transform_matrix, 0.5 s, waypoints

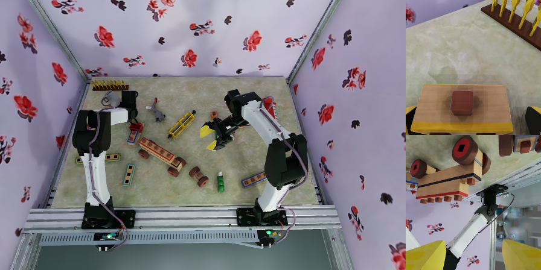R 251 -79 187, -30 76 -57, -91 -41 -7, 48. L 534 375 16, 53 68 -50, 80 -60 2, 89. Camera -121 -44 912, 48 -3 -88, -2 -100 2
right matrix: 0.295 -0.907 -0.301 0.251 -0.499 -0.415 0.761 -0.079 -0.815 -0.075 -0.575 0.187; gripper: 0.048
left matrix: 0.291 0.798 0.527 0.534 0.412 -0.602 0.684 0.375 0.863 0.018 -0.504 0.016; gripper: 0.089

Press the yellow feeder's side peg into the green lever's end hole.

right matrix: 0.292 -0.909 -0.297 0.251 -0.497 -0.409 0.765 -0.078 -0.817 -0.075 -0.571 0.188
left matrix: 0.312 0.791 0.527 0.534 0.405 -0.612 0.679 0.383 0.859 0.001 -0.511 0.015
